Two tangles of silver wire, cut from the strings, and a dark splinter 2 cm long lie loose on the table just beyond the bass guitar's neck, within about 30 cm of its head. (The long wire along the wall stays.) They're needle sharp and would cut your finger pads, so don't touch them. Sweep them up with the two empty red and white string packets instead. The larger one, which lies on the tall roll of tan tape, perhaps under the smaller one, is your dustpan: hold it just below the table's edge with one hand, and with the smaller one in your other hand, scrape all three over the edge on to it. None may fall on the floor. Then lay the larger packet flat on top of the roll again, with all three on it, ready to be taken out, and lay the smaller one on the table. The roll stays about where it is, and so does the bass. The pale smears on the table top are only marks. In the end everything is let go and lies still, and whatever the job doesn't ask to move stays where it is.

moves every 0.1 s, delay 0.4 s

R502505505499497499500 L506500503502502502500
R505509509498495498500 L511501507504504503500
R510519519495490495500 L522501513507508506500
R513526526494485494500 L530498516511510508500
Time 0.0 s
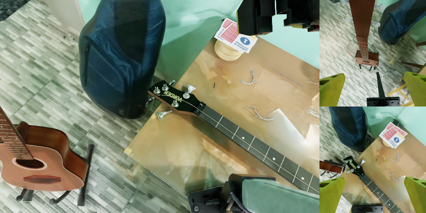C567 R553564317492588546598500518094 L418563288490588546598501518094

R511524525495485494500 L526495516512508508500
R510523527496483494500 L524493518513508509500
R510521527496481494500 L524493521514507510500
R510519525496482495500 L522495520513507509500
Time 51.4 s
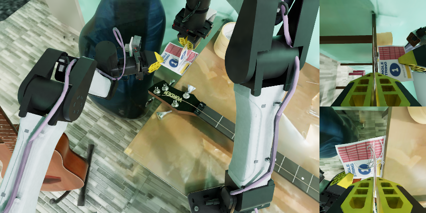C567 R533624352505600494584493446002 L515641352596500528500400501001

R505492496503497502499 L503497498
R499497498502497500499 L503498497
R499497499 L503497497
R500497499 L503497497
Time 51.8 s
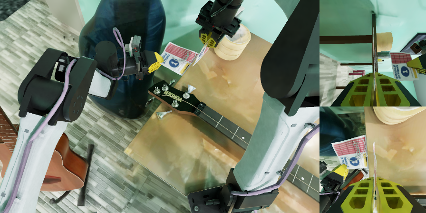C567 R545611345498600499581502442002 L515641352596500528500400501001

R500496499 L503497497
R500496498 L503497497
R500495499 L503497498
R500495499 L503497497
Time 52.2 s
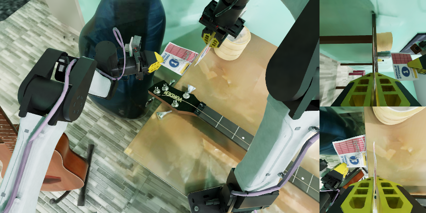C567 R545611345496600500582503443002 L515641352596500528500400501001

R501495500 L503497497
R502498500 L503497497
R502500500 L503497497
R502501500 L503497497
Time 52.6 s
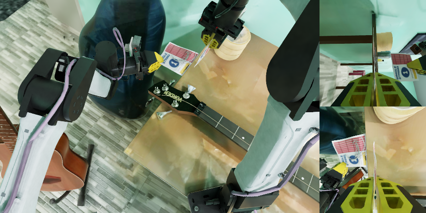C567 R544610344496600501583504444002 L515641352596500528500400501001

L503497497
L503497497
L503497497
L503497497
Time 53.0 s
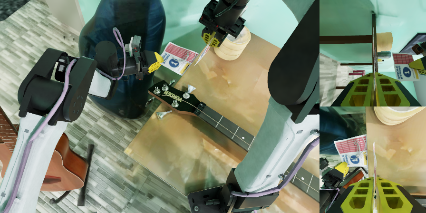C567 R545610344496600502583504444002 L515641352596500528500400501001

R504503497501500503499 L500497499500502500490
R509505495503500506499 L497496501
R518508489507500512499 L493493504
R526507489513501518499 L490490506
R530507490517501522499 L490480506500501498499
R528507495520499524499 L491469507
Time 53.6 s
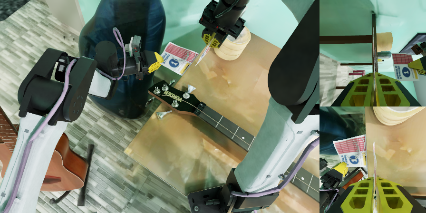C567 R545611343496600501583504444002 L515641352596500527500400501001

R523507499522497525499 L492455507500500496499
R521507500522495525499 L493441508500500495499
R512503504519495520499 L493444508500500495500
R512500503519495520499 L495447510499498495500
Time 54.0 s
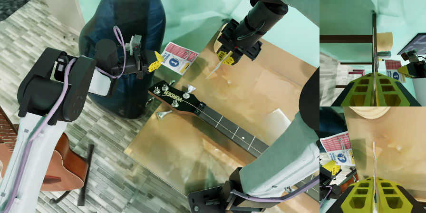C567 R556615334484598507579517441002 L515641352596501526500400503001

R514500501520495520499 L492456514496495496500
R511499499517495518499 L486469517494493497500
R516501496518497519499 L494469522494492497500
R517503495519496521499 L502466526495492498500
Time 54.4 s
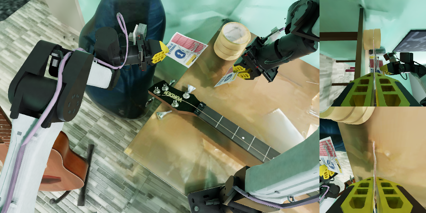C567 R566620330465591521572540443002 L519627352598497520497400501001

R510504495515496519499 L501471526496492498500
R514508493515496521499 L508473528496491498500
R514508491516496522499 L510476531496491499500
R509505493514496520499 L503481532496490499500
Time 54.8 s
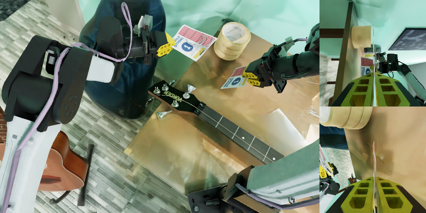C567 R573621327453582533565558451002 L522619352598495517495400504001

R509507495514498518499 L507488533496490500500
R506507500515498516499 L510499534493489501500
R502505503513498514499 L504506533493489501500
R503509502511500514499 L507517531492489503500
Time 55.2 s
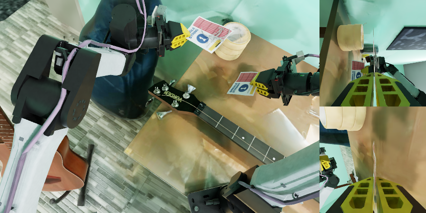C567 R580626323440569540555572458002 L532610354599494515494400503001

R503512501508500511499 L509528531491489504500
R502511501506501510499 L513534532491489506500
R502509501503501507499 L514535530492489506500
R501507501501500503499 L503533528493489506500
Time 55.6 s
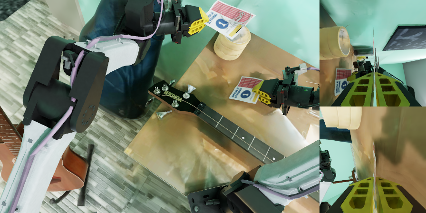C567 R582630321431556546547583469002 L543599356599492513492400500001

R501507501 L499534528493488506500
R501507501 L495534529494488506500
R502507501 L495533529495488506500
R501506501 L489536529495488506500
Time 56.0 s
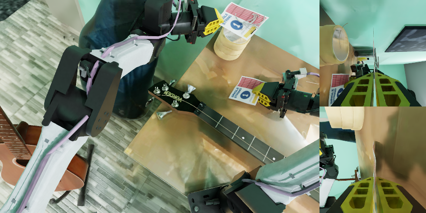C567 R583631321428549549541587473002 L553601357599495513495400502001

R501506500 L486537527495489507499
R501505499 L484537525496490507500
R501505499 L483536526496490506499
R501505499 L481532526497490505500
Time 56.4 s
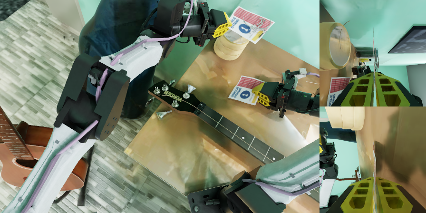C567 R583631321427548550539588473002 L559604357599499514498400503001

R501505499 L480531525497490505500
R501505499 L480531524497490505500
R501505499 L481531524497490505500
R501505499 L480529524497490504500
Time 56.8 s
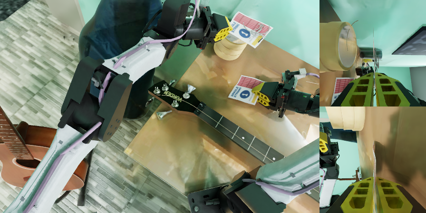C567 R583631321427547550539588474002 L561608357599503514503400504001

R501505499 L480527524497490503499
R501505499 L479525525497490502499
R501505499 L479525525497491502499
R501505499 L479525524497491502499
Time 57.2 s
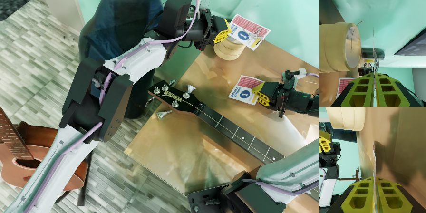C567 R583631321427547550539588474002 L561610357599506515505400504001

R501505499 L479525524497491502500
R501505499 L482522520497492502500
R501505499 L484514517498493501500
R501505499 L488505512499495501500
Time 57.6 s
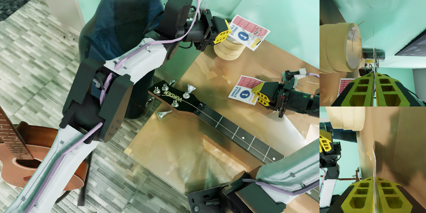C567 R583631321427547550539588474002 L561611358599506516506400504001

R501505499 L495500505
R501505499 L501499498
R501505499 L503499496
R501505499 L503498496
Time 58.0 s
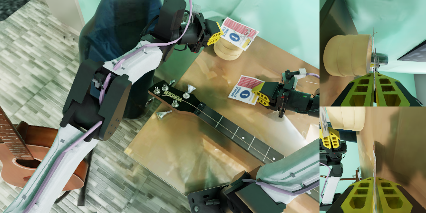C567 R583631321427547550539588474002 L556617363597509523507401507001

R501505499 L503497496
R501505499 L503497497
R502505499 L503497497
R501504499 L503497497
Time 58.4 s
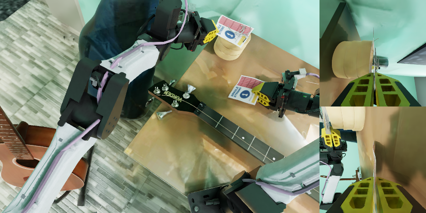C567 R583631321427547550539589474002 L555617364596509525508401508001

R501504499 L503497497
R501504499 L502497497
R501504499 L502497497
R501504499 L502497497
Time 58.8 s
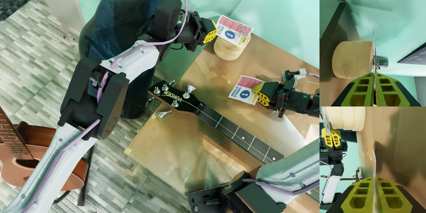C567 R583631322427546550538589474002 L555617364596509525507401507001

R501504499 L502497497
R501504499 L502497498
R501504499 L501497498
R501504499 L500497499
R501504499 L499498500
R501504499 L499498501
R501504499 L499498501
R501504499 L499498501
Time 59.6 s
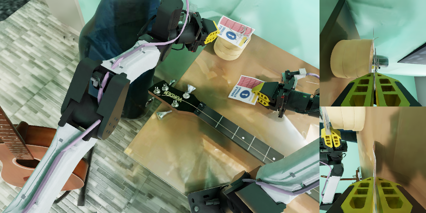C567 R583631322427546550538589474002 L556617364597509524508401508001

R501504499 L499500501
R501504499 L499502501
R501504499 L499505501
R501504499 L499507501
R501504499 L499507501
R501504499 L499507501
R501504499499500499517 L499507501501501499540
R501504499499500499517 L499507501501501499540
R500502499499500500513 L499506502501500499540
R499497500 L498506504501499500517
R499498500 L498508504501498500509
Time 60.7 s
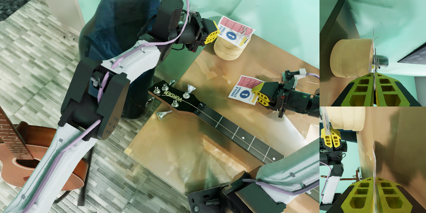C567 R583632321427547550539588474003 L556617363597510524508401508007

R499498500 L498508504
R499498500 L498507503
R499498500 L498503503
R504496496 L492499506
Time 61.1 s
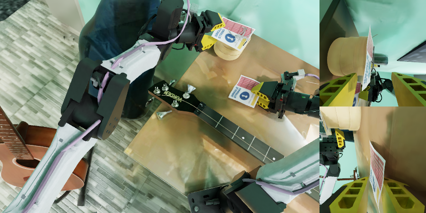C567 R583633321427548549540588473017 L556617363597509522507401507055

R510495493 L486498508
R519493487 L477498511
R525490481 L467497515
R525482478 L460487513
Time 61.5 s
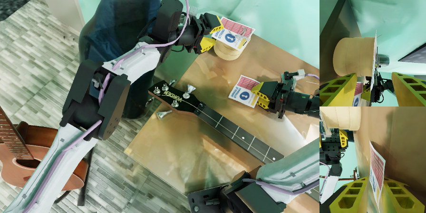C567 R583633321427548549540588473017 L556619363597509522508401508055

R522473477501499502500 L458476509
R515466480502499503500 L470469502
R508464485503499504500 L484453498504503498500
R501466488503499505500 L494445497506504497500
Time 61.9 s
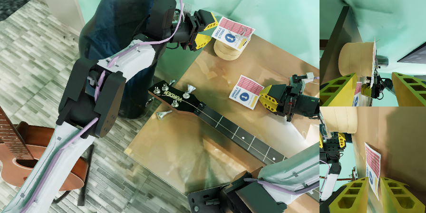C567 R591633318429550550542587472018 L550619366597509524507401507055

R499468491503499505500 L499450494505504498500
R499469493503500504500 L499460494504503498500
R499471496503501504500 L498467495503502499500
R499472497503501504500 L498471495502502499500
